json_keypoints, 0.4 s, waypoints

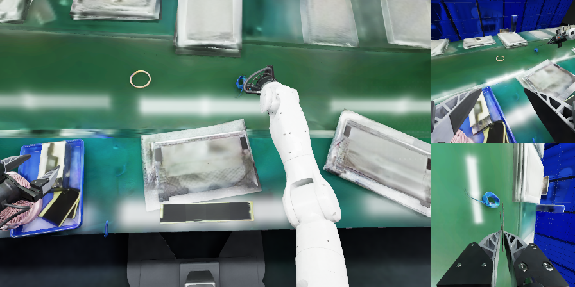R 734 -241 116, 75 -1 -67, 67 -4 75, 4. L 352 404 281, 74 -30 -60, -38 -93 0, 80. Camera 150 3 933, 37 -6 -93, -2 -100 6
{"right": {"points": [644.9, -239.0, 195.6, 726.4, -240.3, 106.8, 742.3, -241.1, 124.5]}, "left": {"points": [263.2, 440.4, 353.0, 333.5, 357.9, 281.5, 371.2, 450.1, 281.5]}}

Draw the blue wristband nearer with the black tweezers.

{"right": {"points": [648.3, -239.5, 200.4, 730.9, -241.6, 112.8, 744.2, -241.9, 127.7]}}
